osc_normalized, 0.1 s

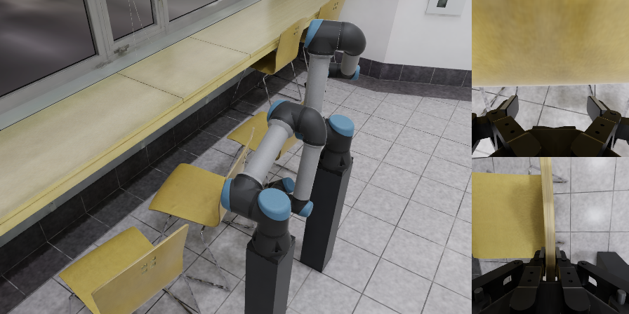R 314 -683 77, 16 -1 -99, -99 5 -16, 10. L 352 -39 -221, 78 18 -60, 23 -97 0, 85. Camera -466 1230 1249, 44 -65 -62, -83 -56 0

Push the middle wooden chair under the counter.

[0.000, 0.000, 0.012, 0.002, 0.011, 0.000, 1.00, 0.038, 0.009, 0.000, 0.000, 0.000, 0.000, -1.00]
